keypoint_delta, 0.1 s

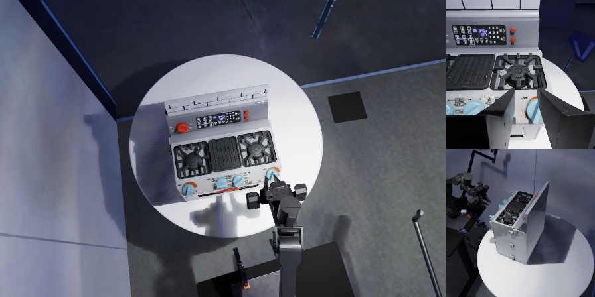R 151 1094 237, -16 44 88, 99 1 17, 23. Camera 1545, 0 96 30, 100 0 0

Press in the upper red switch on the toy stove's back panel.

R508502528497493504506493504
